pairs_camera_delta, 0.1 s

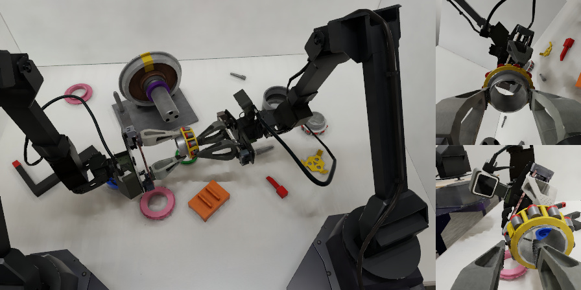R -40 7 691, -93 30 -20, -36 -67 65, 26. L -88 3 692, 92 -32 22, 19 87 46, 50. Camera 715, -1 -56 -83

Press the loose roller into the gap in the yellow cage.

R: position x=+1 y=+3 z=-3 rotation rx=-0.4 ry=-0.5 rz=+0.1 grip=-1 | L: position x=+0 y=+0 z=+0 grip=-43
